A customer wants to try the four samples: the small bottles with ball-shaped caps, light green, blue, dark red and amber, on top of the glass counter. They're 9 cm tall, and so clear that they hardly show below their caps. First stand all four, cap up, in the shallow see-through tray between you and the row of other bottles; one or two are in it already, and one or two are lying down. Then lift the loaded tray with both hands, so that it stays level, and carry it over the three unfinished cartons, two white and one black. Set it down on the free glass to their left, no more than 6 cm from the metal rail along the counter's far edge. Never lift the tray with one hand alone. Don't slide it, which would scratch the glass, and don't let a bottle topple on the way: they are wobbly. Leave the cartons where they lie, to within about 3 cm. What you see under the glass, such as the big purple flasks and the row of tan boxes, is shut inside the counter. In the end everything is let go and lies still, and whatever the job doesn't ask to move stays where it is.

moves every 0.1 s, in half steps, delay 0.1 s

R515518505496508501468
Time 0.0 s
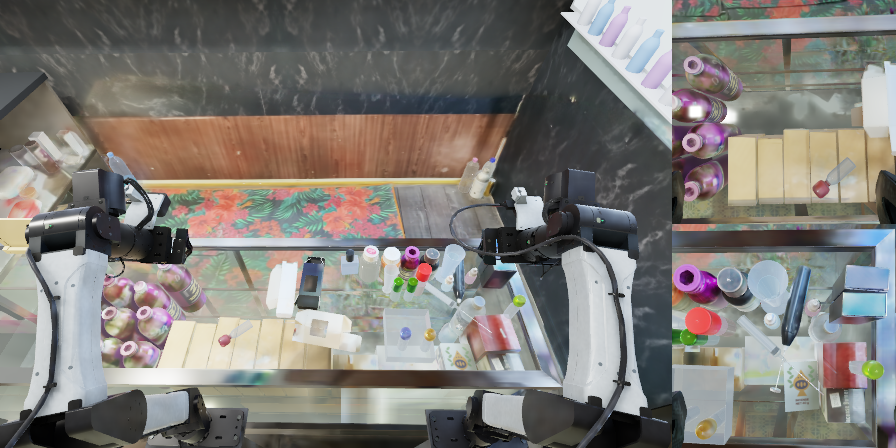C551 R586642349497589546600503501098 L411641348500587549600502497098

R531534508492516500468
R563572514481530503483
R586598518477544504500
R604622511473554503500
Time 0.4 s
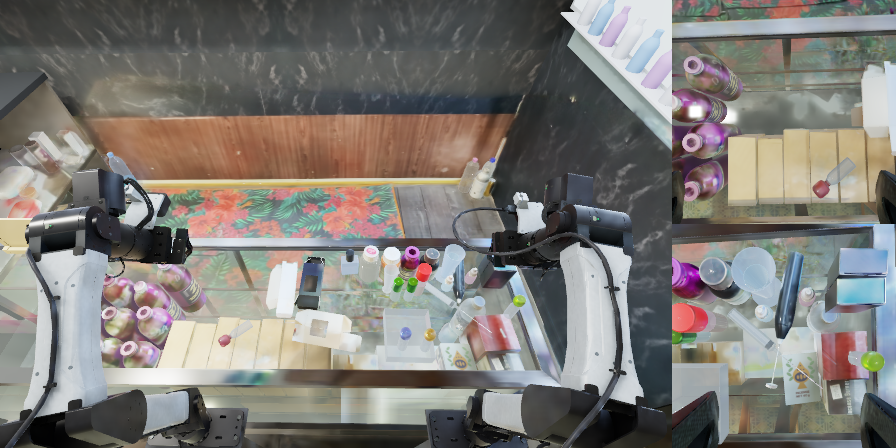C551 R591650349498592540600505493067 L411641348500587549600502497098

R611628503471558501500
R603612491476554498500
R592598485480550496500
R572576483487540495500
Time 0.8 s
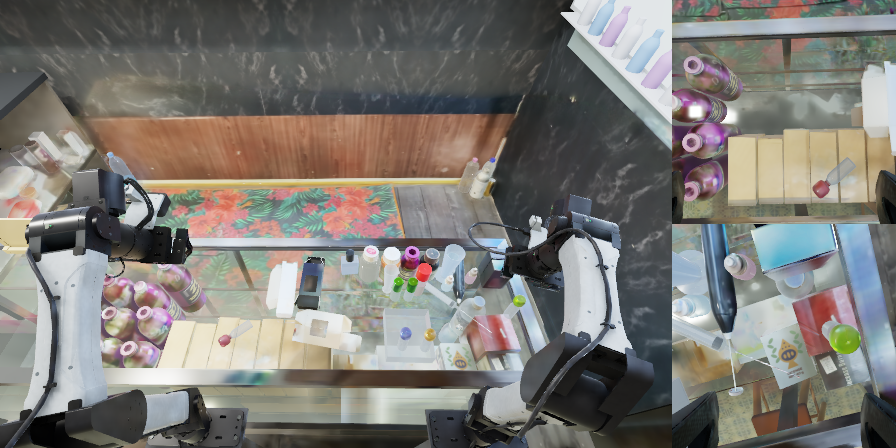C551 R606671348503598522594505467067 L411641348500587549600502497098

R558560483489534496500
R538534491493522495500
R525516495495514495500
R515504497497510495500
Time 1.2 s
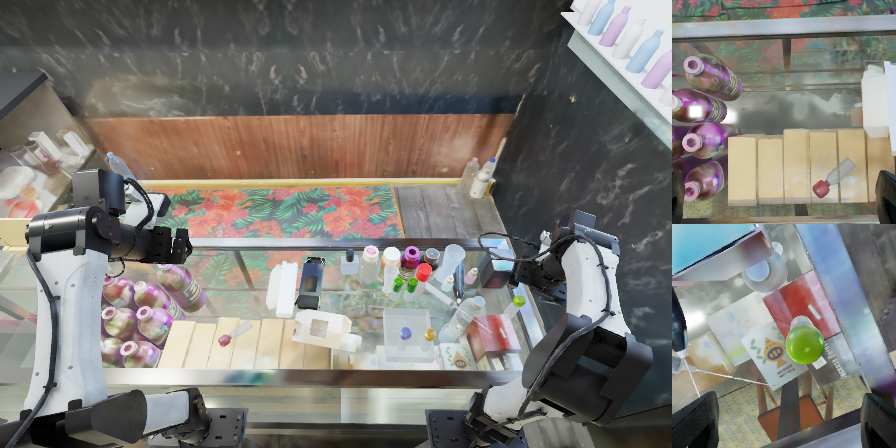C551 R613680345505599516589503454067 L411641348500587549600502497098

R511502494497508495500
R510504492496508497500
R509504494496506497500
R507504493496506497500
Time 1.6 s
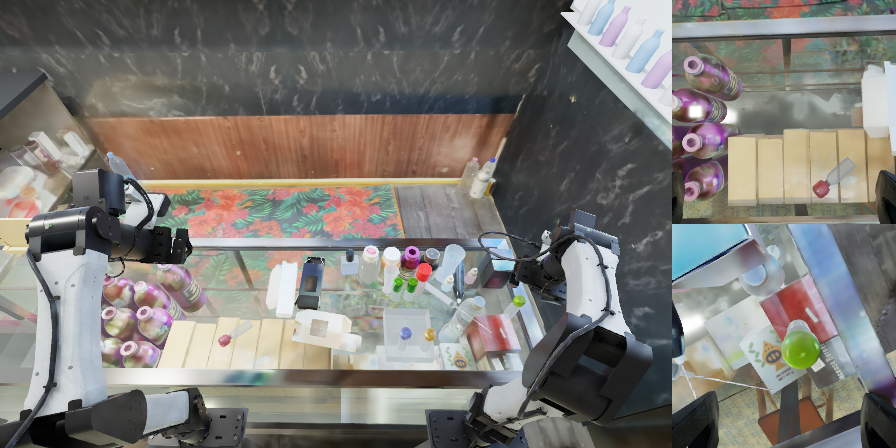C551 R614680346507598516588502452067 L411641348500587549600502497098

R505504493
R503502494
R501502496
hold
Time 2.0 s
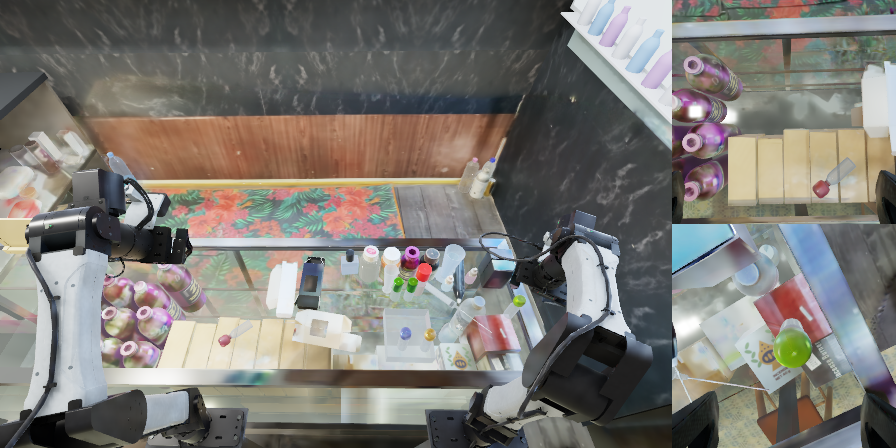C551 R615681345508599515587500450067 L411641348500587549600502497098

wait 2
R502524502
R505546505
R508570510
R513578517
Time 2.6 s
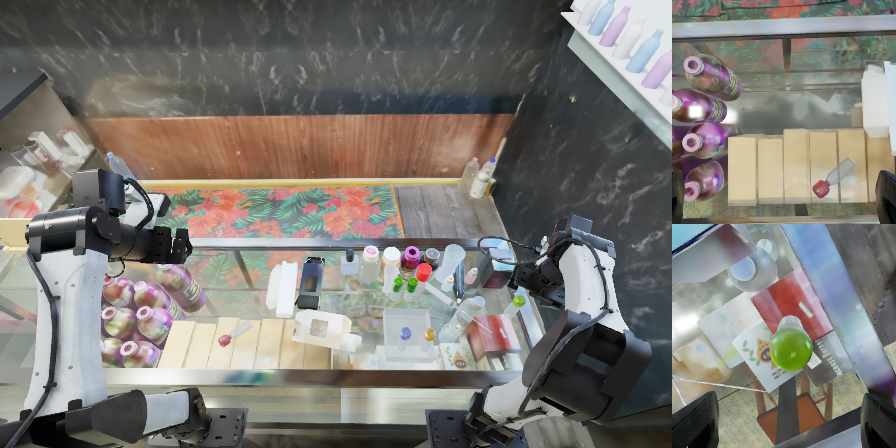C551 R614686344507599513587500450067 L411641348500587549600502497098

R514566523507498497500
R514552525509498496500
R514526525509496496500
R510508520509496496500
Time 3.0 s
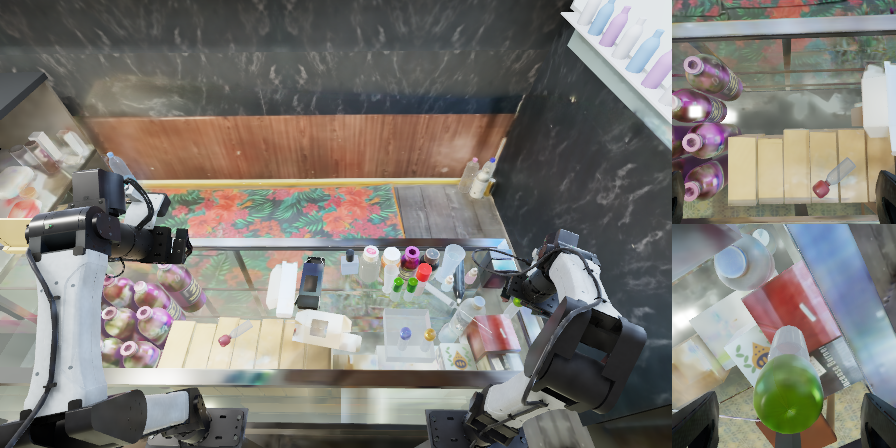C551 R615698344507599511586500449067 L411641348500587549600502497098

R507498516507496497500
R504496511506496499500
R503496507
R501496506
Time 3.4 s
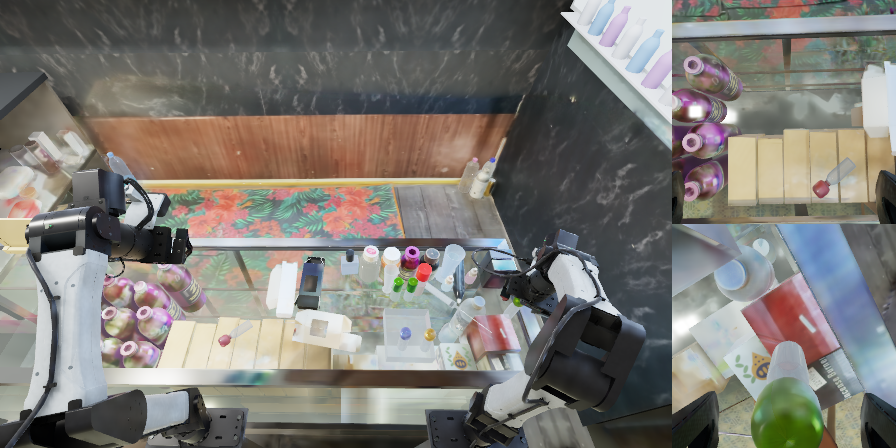C551 R616698346508599513586500449067 L411641348500587549600502497098

R499498506
R497498506
R495498503
R495498503
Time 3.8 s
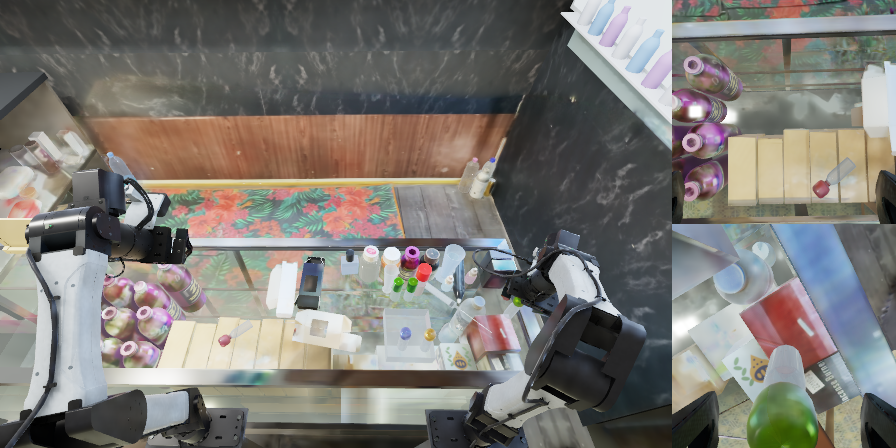C551 R617698346508599514587500450067 L411641348500587549600502497098

R496498501
hold
hold
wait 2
R498498502500500500460
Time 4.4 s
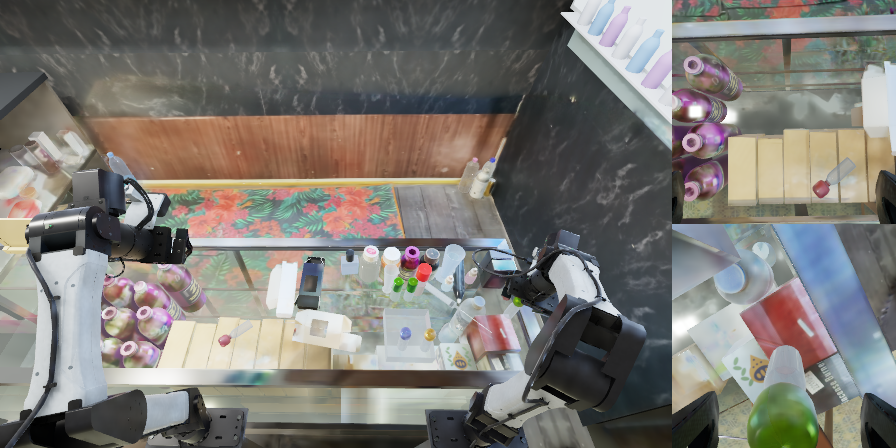C551 R617698346508599514587500451067 L411641348500587549600502497098

R498498502500500500460
R498498502500500500460
R500498500500502500472
R500498500500502500474
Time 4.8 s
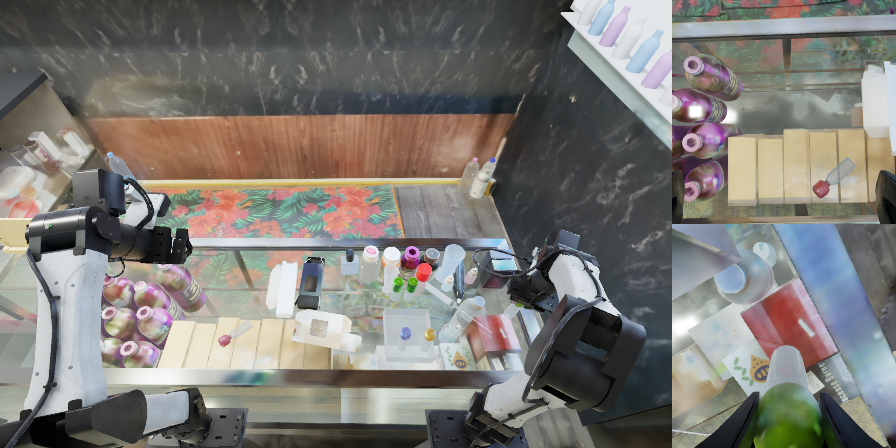C551 R617698346508599514587500451027 L411641348500587549600502497098

R500498500500502500474
R500498500500500500474
R500478500
R500458500
R484436501500496500490
R467418500500492498490
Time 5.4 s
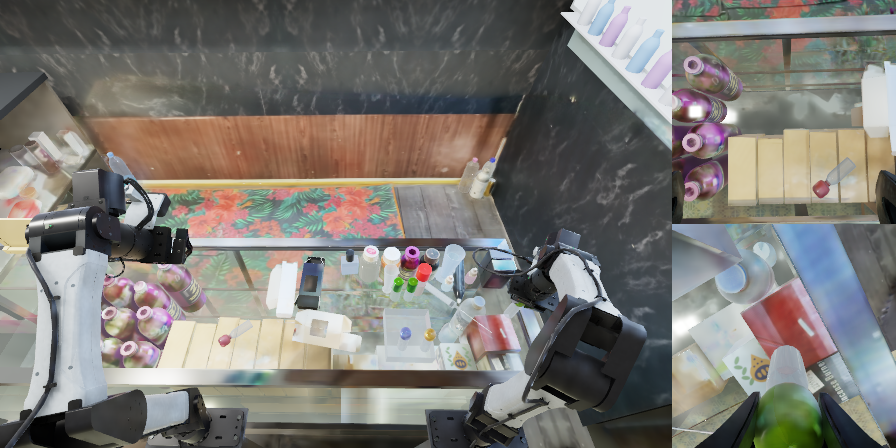C551 R617696346508599514587500451027 L411641348500587549600502497098

R418410491500480500490
R382404480498470500490
R353408468496458499490
R346414463494452499490
